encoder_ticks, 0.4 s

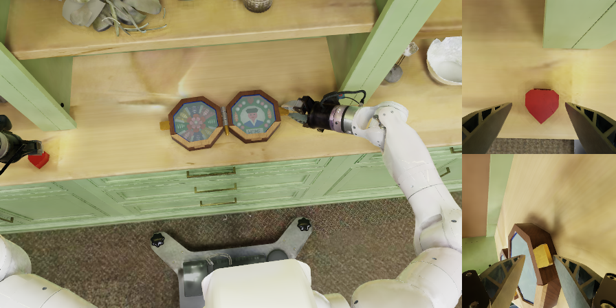R joints -56 -38 47 -70 139 46 -15, 563 -187 243, 48 69 -54, -31 -44 -84, 38. L joints 7 -32 5 -36 -51 56 -47, 510 569 257, 25 0 -97, -1 -100 0, 66. Camera 89 35 1233, 34 -4 -94, -11 -99 0
1415,1610,2580,1256,3633,2572,1879,38,2127,1684,2104,1640,1466,2690,1515,66

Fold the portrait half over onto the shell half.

1447,1596,2530,1279,3630,2557,1903,37,2127,1684,2104,1640,1466,2690,1516,67
